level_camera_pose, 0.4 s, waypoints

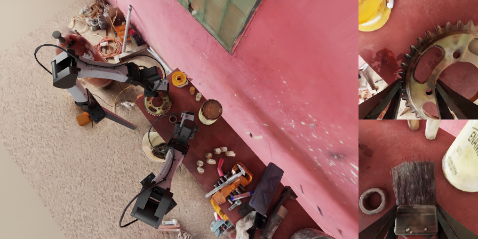R 35 900 146, 15 79 59, 98 -2 -22, 47. L -126 909 330, 31 95 0, 1 0 -100, 50. Camera 946, 0 98 18, 100 0 0
R509725286515579559598498478047 L468727332531595500501500400050

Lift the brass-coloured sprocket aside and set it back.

R509732283513582556598500479004 L466732331528596501502501400008
